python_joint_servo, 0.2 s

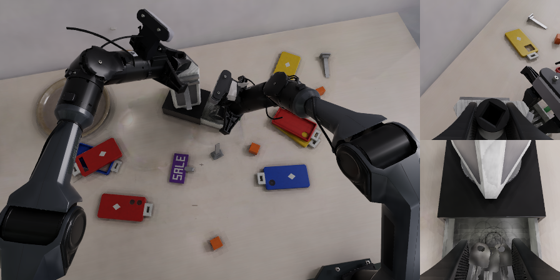R joints 5 133 -89 54 35 -87, 495 -87 34, 33 55 -77, 86 -52 0, 35. L joints -20 137 -127 -47 50 61, 539 -14 210, 39 -71 -59, -88 -48 -1, 24. Camera 116 11 764, 37 -8 -92, -21 -98 0
right.servo_j([0.081, 2.322, -1.559, 0.942, 0.605, -1.527])
right.gripper.move(0.035)
left.servo_j([-0.352, 2.397, -2.211, -0.819, 0.881, 1.067])
left.gripper.move(0.024)

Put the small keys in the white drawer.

right.servo_j([0.081, 2.333, -1.568, 0.954, 0.609, -1.537])
right.gripper.move(0.000)
left.gripper.move(0.000)
